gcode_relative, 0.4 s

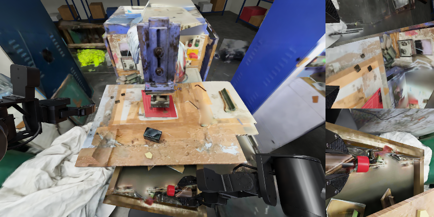R 195 -42 -71, 0 65 -76, 100 -5 -5, 35. L 478 350 116, 78 -18 -60, -23 -97 -2, 105. Camera 151 30 482, 63 0 -78, 0 -100 0

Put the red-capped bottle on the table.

T1 G91 G1 X8.7 Y1.5 Z31.1 A0.5 B-0.3 C-0.4 S0.0
